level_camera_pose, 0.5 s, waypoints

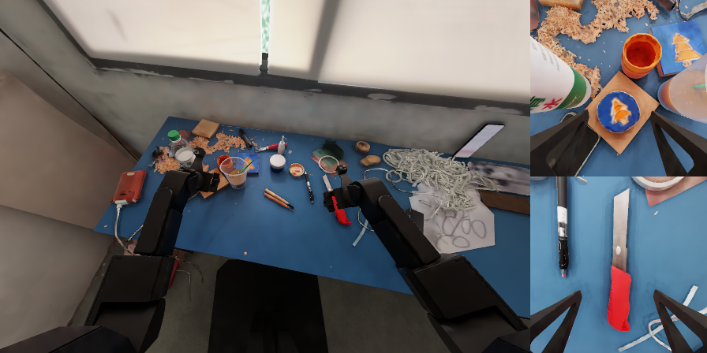R 275 575 234, -4 98 20, 98 -1 22, 99. L -213 556 315, 11 84 54, 98 1 -21, 85. Base. Camera 614, 1 86 51, 100 -1 0
R569644309496598520598499522099 L447639329511584554598501479085 B500500500

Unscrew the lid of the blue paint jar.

R556637315500581559599492512100 L456614334513587548594504467086
